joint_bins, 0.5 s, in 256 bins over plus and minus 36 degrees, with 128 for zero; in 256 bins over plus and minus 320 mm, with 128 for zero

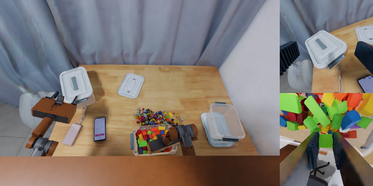R joints 90 -108 -104 -103 -17 103 -9, 230 -111 153, 5 3 -100, 32 -95 -1, 19. L joints -64 -82 106 -129 30 38 -10, 460 400 313, 93 2 -37, -11 -94 -33, 88. Torso joints 359. Base. Camera 64 -2 920, 56 0 -83, 0 -100 0

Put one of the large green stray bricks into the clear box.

128 129 128 132 128 122 129 13 128 128 128 128 128 128 128 255 128 128 128 128
